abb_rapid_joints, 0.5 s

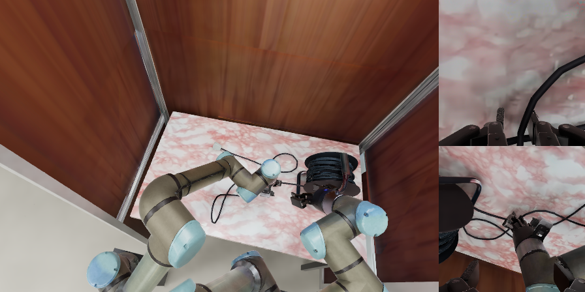R joints 41 -123 120 -93 -57 -79, 396 -336 339, 47 30 -83, -53 85 0, 87. L joints -127 -130 -86 -43 93 -36, 522 -236 26, 19 -7 -98, 1 100 -7, 29. Camera 40 -106 1181, 49 11 -87, 22 -98 0
T_ROB_R: MoveAbsJ [40.6,-123.4,119.6,-92.7,-56.6,-78.8], vmax, fine, tool0;
T_ROB_R: g_MoveTo 86.5;
T_ROB_L: MoveAbsJ [-126.8,-130.2,-85.9,-42.6,93.0,-35.9], vmax, fine, tool0;
T_ROB_L: g_MoveTo 28.7;

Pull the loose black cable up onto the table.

T_ROB_R: g_MoveTo 86.3;
T_ROB_L: MoveAbsJ [-126.1,-125.5,-85.2,-47.9,93.9,-36.4], vmax, fine, tool0;
T_ROB_L: g_MoveTo 53.0;
